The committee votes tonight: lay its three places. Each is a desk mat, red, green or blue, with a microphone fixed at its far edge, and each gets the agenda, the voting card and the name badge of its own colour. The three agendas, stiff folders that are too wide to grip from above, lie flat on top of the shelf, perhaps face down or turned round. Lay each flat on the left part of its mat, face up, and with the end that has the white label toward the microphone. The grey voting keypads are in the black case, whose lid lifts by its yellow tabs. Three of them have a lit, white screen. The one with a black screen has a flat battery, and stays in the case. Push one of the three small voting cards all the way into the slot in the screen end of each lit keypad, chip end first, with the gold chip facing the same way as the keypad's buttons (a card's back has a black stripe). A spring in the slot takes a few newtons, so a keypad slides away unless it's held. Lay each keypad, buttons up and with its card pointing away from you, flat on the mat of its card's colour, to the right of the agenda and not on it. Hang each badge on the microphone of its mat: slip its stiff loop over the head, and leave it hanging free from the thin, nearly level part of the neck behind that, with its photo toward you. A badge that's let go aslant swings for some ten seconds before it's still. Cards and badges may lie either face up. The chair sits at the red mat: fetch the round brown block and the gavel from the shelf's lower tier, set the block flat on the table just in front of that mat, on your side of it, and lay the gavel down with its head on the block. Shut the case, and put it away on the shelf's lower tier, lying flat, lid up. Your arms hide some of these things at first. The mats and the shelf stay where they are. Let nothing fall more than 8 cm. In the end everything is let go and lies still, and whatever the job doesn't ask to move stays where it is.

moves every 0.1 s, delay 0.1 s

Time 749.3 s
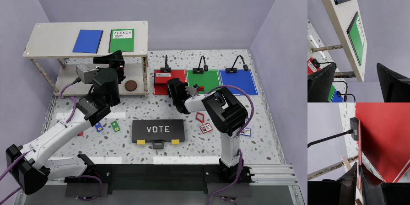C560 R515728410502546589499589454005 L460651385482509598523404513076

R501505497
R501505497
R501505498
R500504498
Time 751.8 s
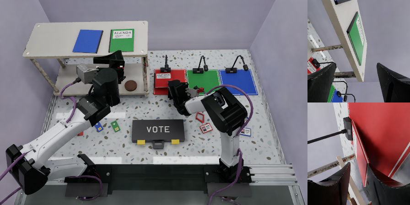C560 R516733408501549587501587451028 L460651385482509598523404513076

R499510486
R497503482
R496498481
R496494479502502502500
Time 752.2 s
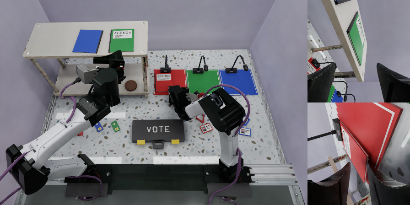C560 R517738403502549587502587451028 L460651385482509598523404513076

R497490478
R497482475
R498473475
R502464478500500499500
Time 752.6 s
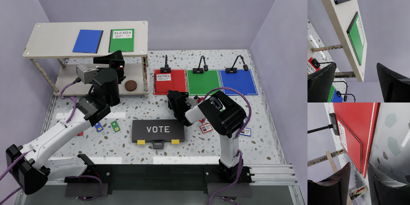C560 R515736396501548588502588452028 L460651385482509598523404513076

R506462479499499496500
R514470481496494489500
R519481481493490481500
R524489480491486476500
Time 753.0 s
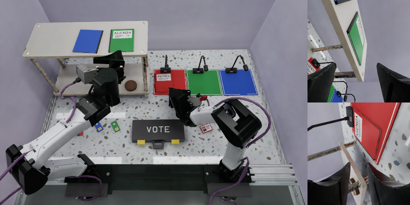C560 R516722392499546589506589455028 L460651385482509598523404513076

R526493480489483474500
R529494478489482474500
R528493476489480474500
R528492473489478474500
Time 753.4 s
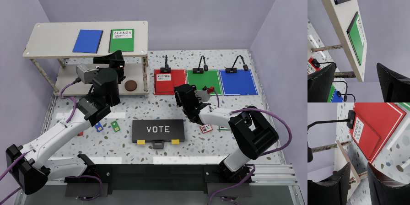C560 R525717389498550586530583452028 L460651385482509598523404513076

R530491471489477474500
R531490469489477474500
R532487467489476475500
R531485466490476477500
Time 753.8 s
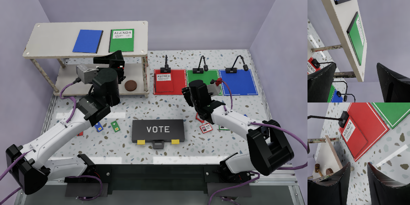C560 R536712383496557582555570455028 L460651385482509598523404513076

R531481466491476478500
R520483473493480484500
R520482472494480484500
R521482471494480484500
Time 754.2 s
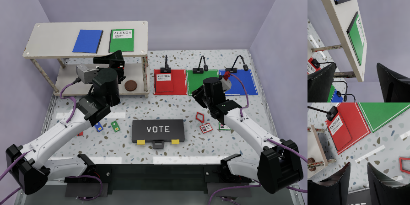C560 R546707377493562579573556462028 L460651385482509598523404513076

R520483473495482486500
R523477472496482487500
R523477469497481486500
R520480470496483487500
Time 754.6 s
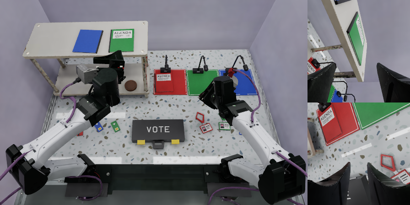C560 R554702370491565576585544472028 L460651385482509598523404513076

R521478468497482486500
R521478466498481486500
R519480468498482488500
R521479466499482486500
